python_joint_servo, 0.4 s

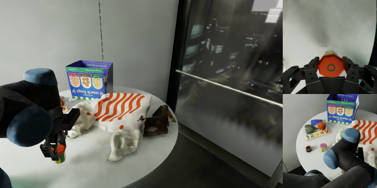R joints -193 -118 154 -127 -90 54, 242 80 70, 0 0 -100, -92 -39 0, 49. Camera -43 -342 518, 84 33 -44, 38 -92 4
arm.servo_j([-3.372, -2.052, 2.692, -2.210, -1.573, 0.943])
arm.gripper.move(0.049)

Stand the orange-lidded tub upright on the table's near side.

arm.servo_j([-3.372, -1.985, 2.728, -2.313, -1.573, 0.944])
arm.gripper.move(0.009)
